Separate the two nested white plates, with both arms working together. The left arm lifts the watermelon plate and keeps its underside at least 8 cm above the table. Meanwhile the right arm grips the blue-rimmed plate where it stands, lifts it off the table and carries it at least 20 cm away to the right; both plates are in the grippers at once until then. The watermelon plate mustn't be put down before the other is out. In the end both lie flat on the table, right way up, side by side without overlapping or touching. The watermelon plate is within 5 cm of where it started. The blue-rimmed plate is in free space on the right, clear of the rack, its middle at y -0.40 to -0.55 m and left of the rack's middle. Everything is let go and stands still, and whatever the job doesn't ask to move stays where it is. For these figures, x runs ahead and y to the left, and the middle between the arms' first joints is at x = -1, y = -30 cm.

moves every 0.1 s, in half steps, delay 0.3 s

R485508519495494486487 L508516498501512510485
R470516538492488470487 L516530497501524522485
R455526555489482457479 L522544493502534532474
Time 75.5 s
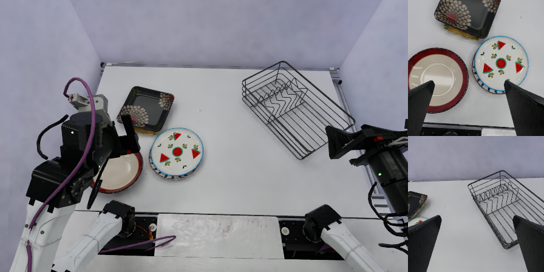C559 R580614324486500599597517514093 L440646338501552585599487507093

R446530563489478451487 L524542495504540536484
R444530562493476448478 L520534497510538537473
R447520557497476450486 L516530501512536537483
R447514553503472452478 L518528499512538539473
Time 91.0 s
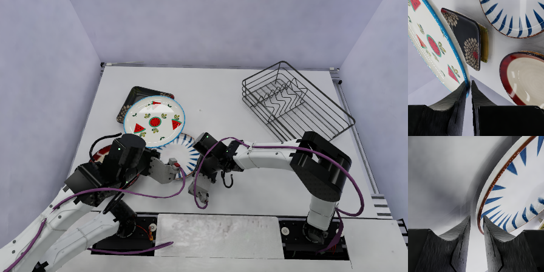C559 R494710346454587516417451528016 L452667342526564572477577440006

R502504500500500500492
R502504500500502500494
R502504500500502500494
R502504500500502500494
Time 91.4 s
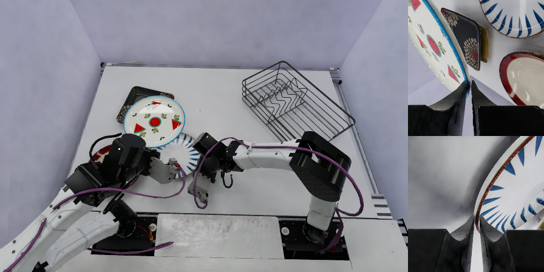C559 R494710346453587516417451527006 L452667342526564572477577440006

R502504500
R502504500
R504504500
R504504498
R504504498
R504504498
R506502498
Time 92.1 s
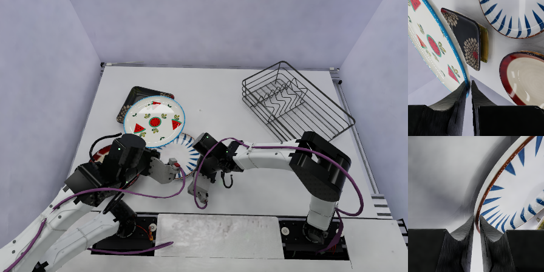C559 R494710347453587517418450527006 L452667342526564572477577440006

R506502498
R506504498
R506504498
R506502498
R504502498
R504502498
R512486495498504498494
R518468495498506498494
R533440490498512498494
R547414487500516500494
R563408486502524504494
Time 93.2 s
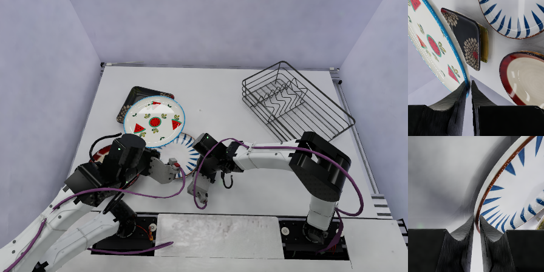C559 R493710347453586517418450528006 L452667342526564572477577440006

R569408490507528510494
R562410500511528515494
R559420508515530519494
R555428515517532521494
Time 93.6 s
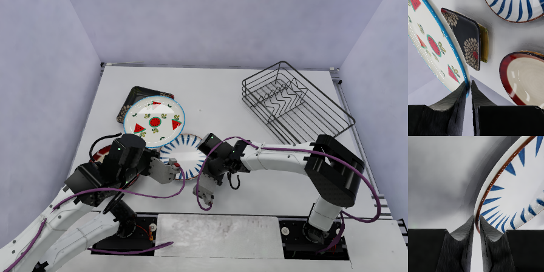C559 R504707342461591516418458537006 L452667342526564572477577440006

R561436518519536521494
R536440526519528519494
R536442528521528519494
R538442528521530519494
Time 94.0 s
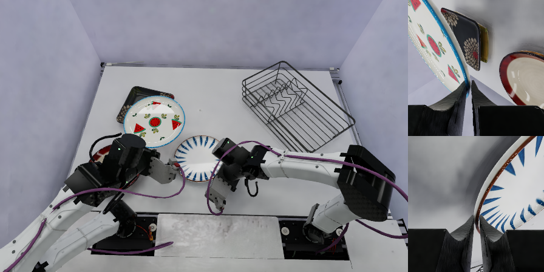C559 R517704337465592519423460549006 L452667342526564572477577440006

R556446525521534519494
R536442530523528519494
R538444532523528519494
R542450531523530517494
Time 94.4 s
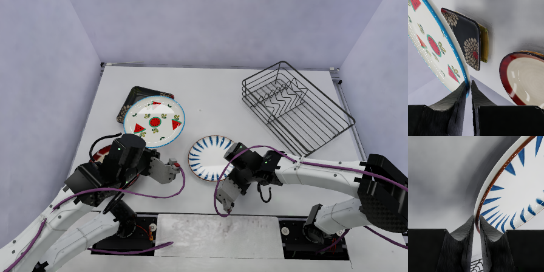C559 R529704334469592524429461559006 L452667342526564572477577440006

R550454529521530517494
R552452529521532515494
R540452532521528513494
R530454532521524513494
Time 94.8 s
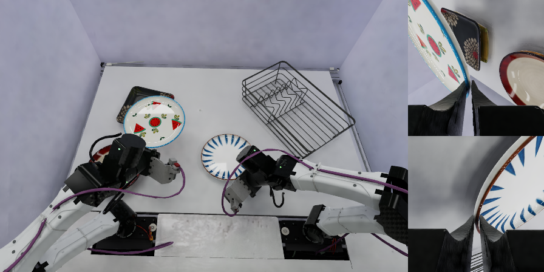C559 R539703333471591529438459567006 L452667342526564572477577440006

R524458533521520511494
R518458533521516511494
R512458533523514511494
R508456536523512511494
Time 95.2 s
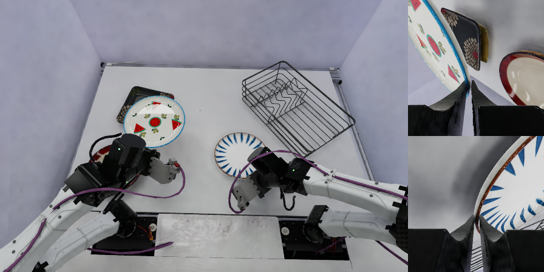C559 R548703332475591533447458574006 L452667342526564572477577440006

R506456536523512511494
R506456536523512511494
R506456536523512511494
R502458536523510509494
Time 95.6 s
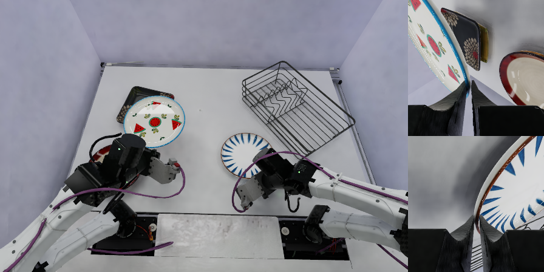C559 R552703331477591535452459577006 L452667342526564572477577440006

R496456538523508509494
R490458539523506509494
R488458539523504511494
R488456539523504511494
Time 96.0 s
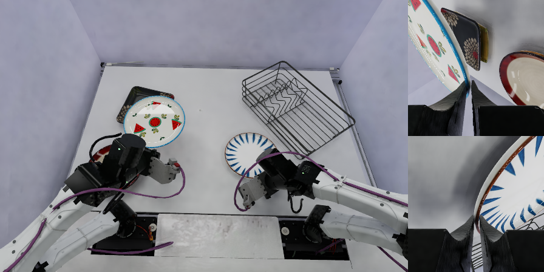C559 R555703331479591536455458579006 L452667342526564572477577440006

R486456539523504511494
R486458537521502509494
R482464533519500509494
R482470527514498507494
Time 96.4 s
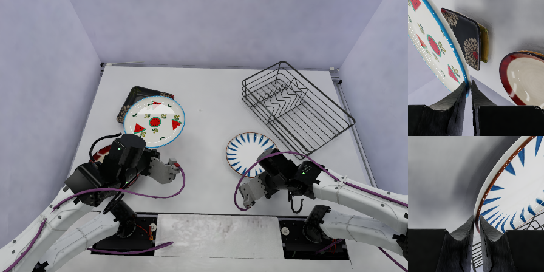C559 R555702331479590537456457579006 L452667342526564572477577440006

R481474521510498507494
R485478515508498505494
R487484511504498504494
R492490506
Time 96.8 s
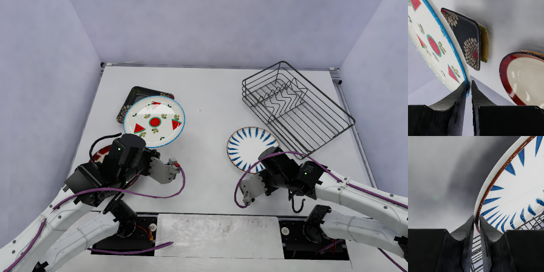C559 R555700334478588543458452577006 L452667342526564572477577440006

R496496500
hold
R502504496
R502504496
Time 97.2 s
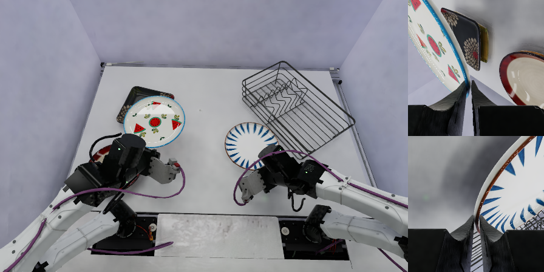C559 R553697336476586545458449575006 L452667342526564572477577440006

R502504496
R502504496
R502504496
R502504496
R502504496
R502504496
R500524496 L518512493498498500495
R498544496494500498494 L533526484496496500495
R498558496494500496494 L553542477494494502495
R500566496494500496494 L562554472492490500495
R502566492494500498494 L551552477494482500495
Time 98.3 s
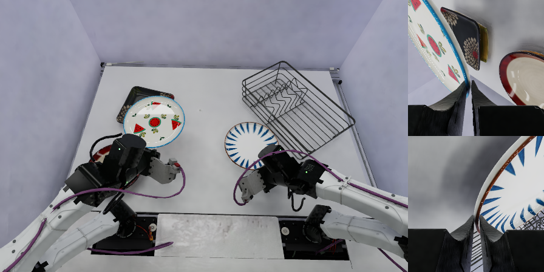C559 R553698336476586545458449575006 L452667342526564572477576440006

R502556492 L541552483498476498495
R500546492 L535552488502472494495
R500542492496500502494 L535558490504474494495
R502536492 L524540495506478494495
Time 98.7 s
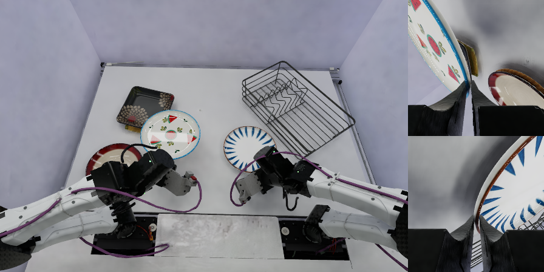C559 R553704336479588543457452577006 L464677336526571565470570436006

R503532490 L514546499508482494495
R505528488 L506554504510484495495
R507526486 L502560504510486497495
R509526485 L498566504508488502495
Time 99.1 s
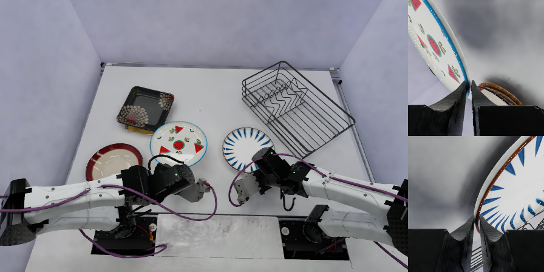C559 R552707337478588543457452576006 L470687333522574564473568431006

R509524485 L496556506508490500495
R505514490 L497544510510492497495
R502506494 L495526510512492499495
R504506494 L495518510512494499495
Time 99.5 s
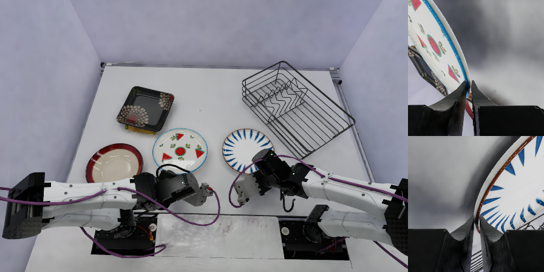C559 R552709336478588542457452577006 L471698332520574564476567430006

R504506494 L495516510510494501495
R504506494 L491518509510494503495
R506504494 L486518507508494505495
R506504494 L484514507508494505495
